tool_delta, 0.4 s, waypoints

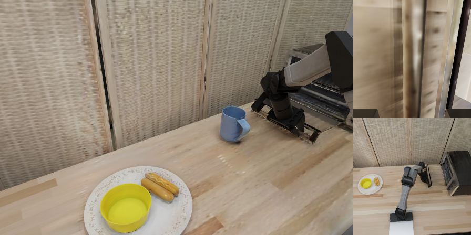R 442 478 701, 50 82 30, 67 -58 46, 22. Camera 497, 1 52 86, 100 -2 0

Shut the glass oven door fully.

R503499503500502501493
